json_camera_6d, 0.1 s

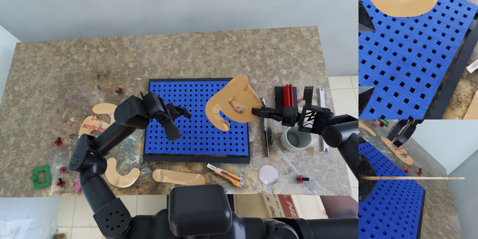R 328 -38 926, -85 -18 49, 52 -42 74, 3. L 10 11 989, 41 24 88, -82 52 23, 77. Camera 1127, -9 -28 -95
{"right": {"position": [0.328, -0.038, 0.926], "rotation": [-0.076, -0.889, -0.451, 0.517, -0.422, 0.745], "gripper": 0.003}, "left": {"position": [0.010, 0.011, 0.989], "rotation": [0.405, 0.818, -0.409, -0.820, 0.523, 0.235], "gripper": 0.077}}

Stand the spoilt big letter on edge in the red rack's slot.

{"right": {"position": [0.347, -0.056, 0.899], "rotation": [-0.261, -0.730, -0.631, 0.491, -0.663, 0.565], "gripper": 0.000}, "left": {"position": [0.010, 0.011, 0.989], "rotation": [0.402, 0.820, -0.407, -0.822, 0.519, 0.234], "gripper": 0.078}}
